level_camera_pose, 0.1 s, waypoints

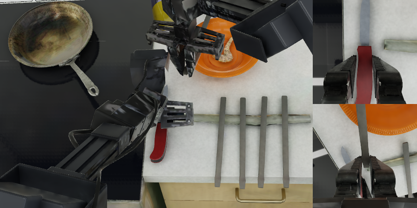R -37 780 579, 1 100 -4, 92 -2 -39, 11. L -95 833 491, 3 90 43, 100 0 -6, 23. Camera 854, -11 84 54, 99 13 0
R491695395501600496592498461011 L476708373503590543600500494023

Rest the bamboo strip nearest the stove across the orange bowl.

R491696396501600497592498461000 L476709372503590543600500494000
